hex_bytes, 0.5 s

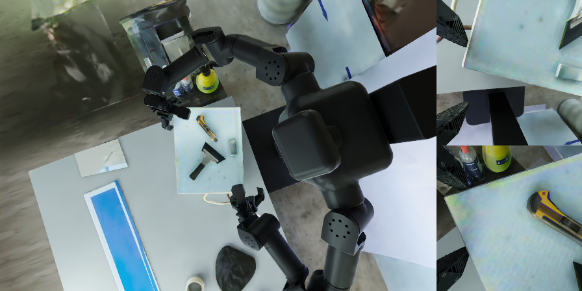R -203 1176 242, 17 99 -4, -32 2 -95, 95. L 143 1164 -110, 13 90 41, 93 -26 28, 95. Camera 1345, 0 100 9, 100 0 0

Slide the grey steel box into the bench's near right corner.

7DE8197F38247F774202586D90686178783B84402C
